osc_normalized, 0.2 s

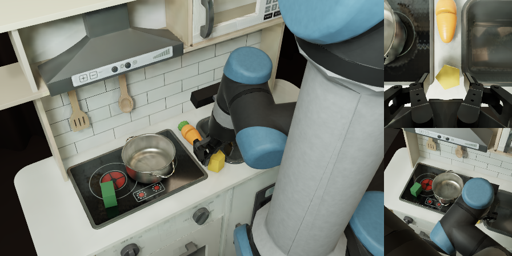R 370 30 48, 25 1 -97, 1 -100 0, 54. Camera -111 376 671, 64 -37 -68, -50 -86 0

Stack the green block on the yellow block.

[-0.079, 0.160, 0.200, -0.003, -0.006, -0.032, -0.26]
